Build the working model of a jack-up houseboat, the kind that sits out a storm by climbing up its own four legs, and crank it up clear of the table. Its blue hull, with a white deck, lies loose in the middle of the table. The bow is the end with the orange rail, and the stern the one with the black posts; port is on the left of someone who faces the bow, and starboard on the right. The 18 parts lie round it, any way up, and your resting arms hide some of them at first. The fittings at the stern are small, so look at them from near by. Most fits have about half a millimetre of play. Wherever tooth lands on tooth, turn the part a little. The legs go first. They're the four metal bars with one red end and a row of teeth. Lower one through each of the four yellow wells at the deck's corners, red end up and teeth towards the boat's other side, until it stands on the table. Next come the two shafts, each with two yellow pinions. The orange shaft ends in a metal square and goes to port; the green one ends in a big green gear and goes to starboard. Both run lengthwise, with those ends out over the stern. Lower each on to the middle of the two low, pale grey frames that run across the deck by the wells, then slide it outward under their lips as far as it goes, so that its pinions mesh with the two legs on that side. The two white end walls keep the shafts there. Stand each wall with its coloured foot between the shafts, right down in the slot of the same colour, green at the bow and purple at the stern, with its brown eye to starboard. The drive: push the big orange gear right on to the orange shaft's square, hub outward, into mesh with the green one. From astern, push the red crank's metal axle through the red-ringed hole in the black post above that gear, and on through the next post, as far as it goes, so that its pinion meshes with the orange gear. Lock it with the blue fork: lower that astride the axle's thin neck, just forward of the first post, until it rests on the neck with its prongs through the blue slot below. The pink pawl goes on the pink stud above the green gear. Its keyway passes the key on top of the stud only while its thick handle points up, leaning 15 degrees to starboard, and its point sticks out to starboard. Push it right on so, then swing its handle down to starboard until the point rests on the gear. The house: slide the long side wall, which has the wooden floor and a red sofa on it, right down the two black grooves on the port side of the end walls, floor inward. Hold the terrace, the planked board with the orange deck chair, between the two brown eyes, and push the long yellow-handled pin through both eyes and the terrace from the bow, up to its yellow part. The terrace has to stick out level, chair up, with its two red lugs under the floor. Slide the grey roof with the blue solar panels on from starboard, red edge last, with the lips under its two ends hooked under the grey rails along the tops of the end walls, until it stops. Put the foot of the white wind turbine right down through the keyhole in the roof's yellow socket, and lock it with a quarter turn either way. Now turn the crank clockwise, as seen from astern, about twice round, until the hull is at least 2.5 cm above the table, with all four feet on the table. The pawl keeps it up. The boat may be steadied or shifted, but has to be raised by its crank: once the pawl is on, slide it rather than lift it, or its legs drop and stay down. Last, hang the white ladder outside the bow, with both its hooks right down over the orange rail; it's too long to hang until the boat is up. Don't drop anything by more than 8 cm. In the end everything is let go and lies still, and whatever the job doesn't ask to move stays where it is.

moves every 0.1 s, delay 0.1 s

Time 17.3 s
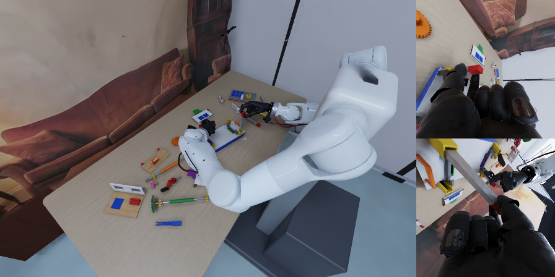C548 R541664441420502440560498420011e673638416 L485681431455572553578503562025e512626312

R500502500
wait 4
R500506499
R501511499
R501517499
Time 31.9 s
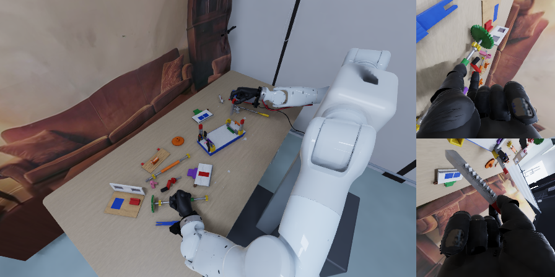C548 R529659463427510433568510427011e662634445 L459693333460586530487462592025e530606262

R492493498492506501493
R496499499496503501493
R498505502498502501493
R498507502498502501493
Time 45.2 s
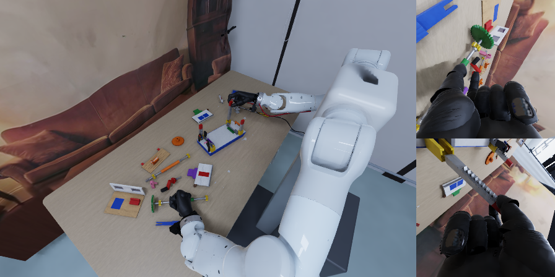C548 R526664464418498443557493418010e659639438 L459693333460586530487462592026e530606262

R498505499
R500505499
R501504499
R501504499
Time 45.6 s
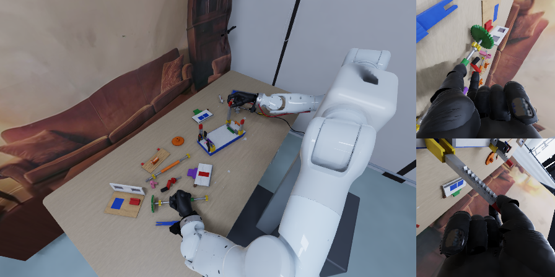C548 R525664463418498443557493418010e658639438 L459693333460586530487462592026e530606262

R500503500
R500503500
R500503500
R500503499
R500502499
hold
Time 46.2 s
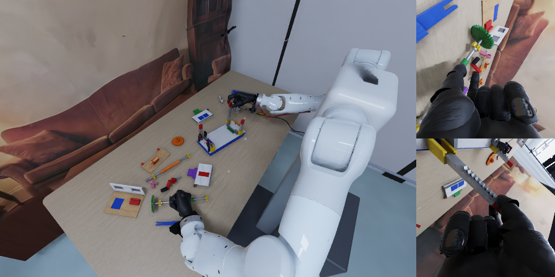C548 R525665463418498443557493418010e658639438 L459693333460586530487462592026e530606262

hold
R501505499
R501510499500501500493
R501516500
R501518500
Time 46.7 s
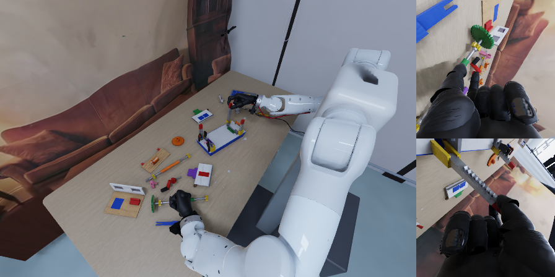C548 R526668463417499444556493418010e658640437 L459693333460586530487462592026e530606262

R500513500
R500510500
R500510500
R500510500
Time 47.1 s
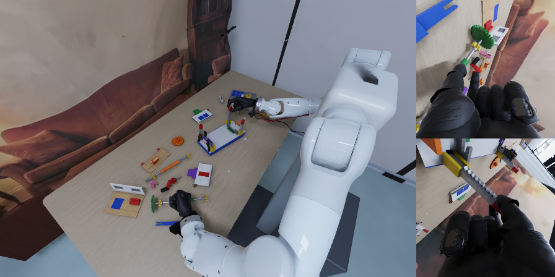C548 R526673463417498444556492418010e656641436 L459693333460586530487462592026e530606262

R500509500
R500508500
R500508500
R500508500
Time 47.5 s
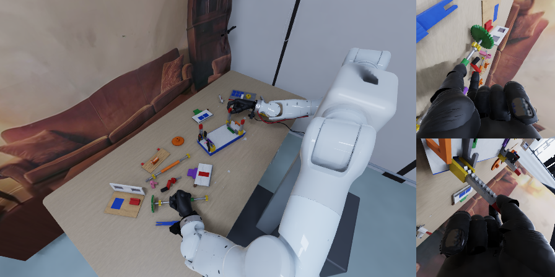C548 R526676463417499444556492418010e655642436 L459693333460586530487462592026e530606262

R500506500
R500503500500500500515
R500501500500500500515
R500500500500500500509
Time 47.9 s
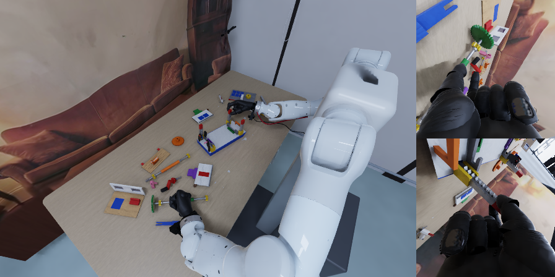C548 R526678463417499444556492418014e654642436 L459693333460586530487462592026e530606262

hold
hold
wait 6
R511500508
R522501515
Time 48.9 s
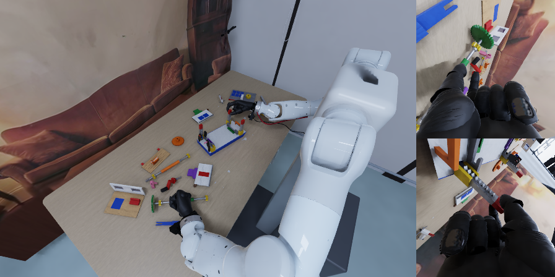C548 R527678463418498443557492418019e656641437 L459693333460586530487462592026e530606262

R529505521506498497507
R529507520511494495507
R527507521514492494500
R525509519515492494500
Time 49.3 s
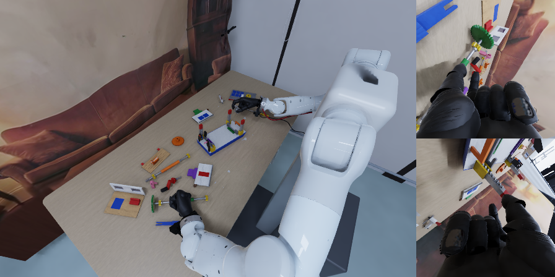C548 R538679471422510438563500422025e661636442 L459693333460586530487462592026e530606262

R524509518515492493500
R524508518515492493500
R524506519516491494500
R524507519516491494500
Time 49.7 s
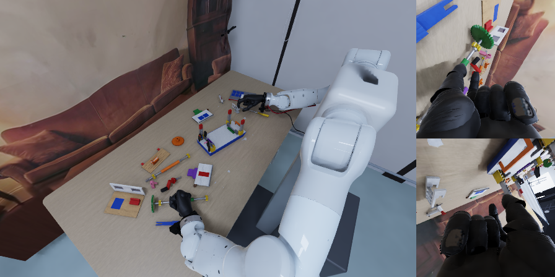C548 R546682476431528433572509431025e664630448 L459693333460586530487462592026e530606262

R523506519515492494500
R523506518515492494500
R523506518515492494500
R523507519515492493500
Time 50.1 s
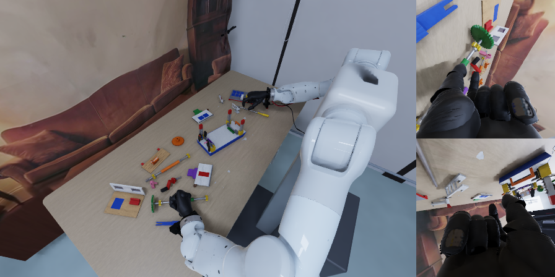C548 R557685484445551434582518446025e666624454 L459693333460586530487462592026e530606262

R523507518515491493500
R523506518515491494500
R523506518515492494500
R523506517515492494500
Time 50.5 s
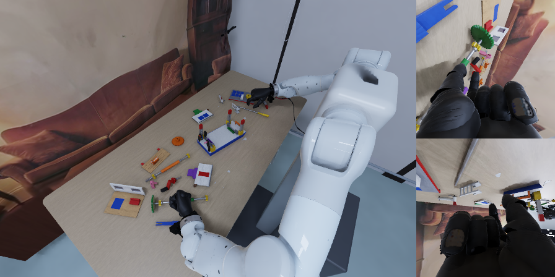C548 R565688490457568440589521460025e667619458 L459693333460586530487462592026e530606262

R523506517515491494500
R523507518515491494500
R523506518515492494500
R523506517515492493500
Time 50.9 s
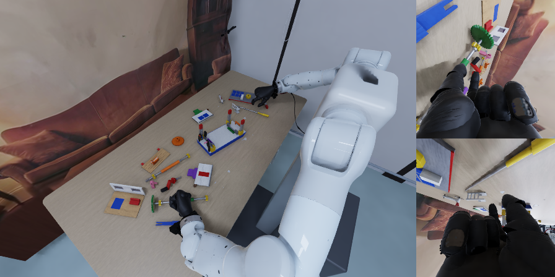C548 R574691496471583452595520477025e668613461 L459693333460586530487462592026e530606262

R524506517515492493500
R524507517515491494500
R524507517515491494500
R523507517515492494500
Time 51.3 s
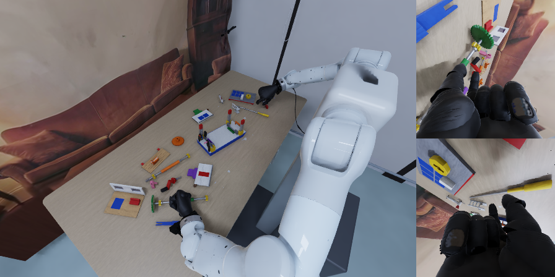C548 R584694504485595471599514496025e669608464 L459693333460586530487462592026e530606262

R521505515514492494500
R519505512511494495500
R516505509509495496500
R510504504505497497500
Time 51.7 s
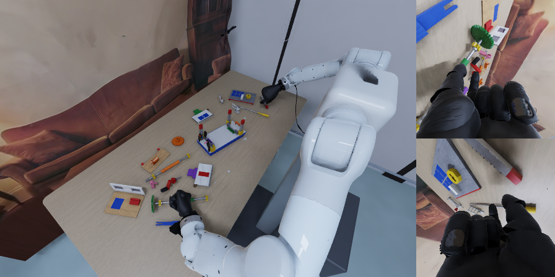C548 R591695509493599486599508506025e669604465 L459693333460586530487462592026e530606262

R508502504504498498500
R508502505505497498500
R509503505504497497500
R508503504504498498500
